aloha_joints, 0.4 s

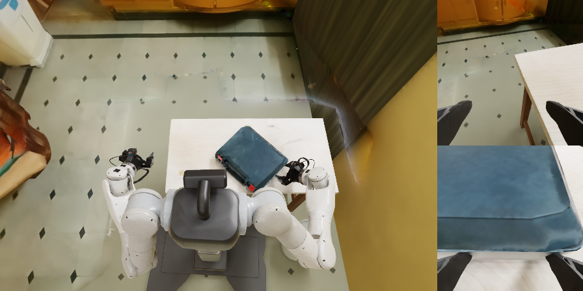R joints -125 -51 120 -102 6 16 63, 296 -369 40, 47 47 -74, 70 -71 0, 81. L joints 118 -79 -125 -135 5 50 -50, 351 312 167, 78 -20 -59, -26 -97 -2, 82. Camera -199 -28 1311, 45 -1 -89, -1 -100 1
[2.051, -1.384, -2.179, -2.358, 0.079, 0.879, -0.871, 1.00, -2.182, -0.883, 2.101, -1.774, 0.105, 0.285, 1.098, 0.98]

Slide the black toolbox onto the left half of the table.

[2.051, -1.384, -2.179, -2.358, 0.079, 0.879, -0.871, 1.00, -2.036, -0.808, 1.973, -1.699, 0.099, 0.280, 1.118, 0.99]
